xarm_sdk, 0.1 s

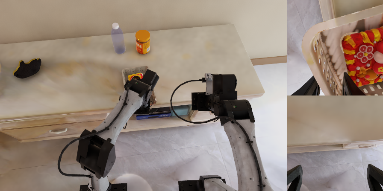R 328 -220 283, 55 0 -83, 0 -100 0, 86. L 352 30 173, 18 -2 -98, 98 -8 18, 33. Camera 8 25 956, 46 0 -89, -4 -100 -2
right.set_servo_cartesian([327.9, -219.7, 282.8, -179.8, -33.7, 0.1])
right.set_gripper_position(740)
left.set_servo_cartesian([351.6, 29.9, 173.0, 169.5, 0.3, 85.2])
left.set_gripper_position(283)

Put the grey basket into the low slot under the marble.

right.set_servo_cartesian([328.2, -219.5, 283.0, -179.9, -33.7, 0.2])
right.set_gripper_position(743)
left.set_servo_cartesian([351.5, 29.7, 173.4, 169.5, 0.3, 85.2])
left.set_gripper_position(276)
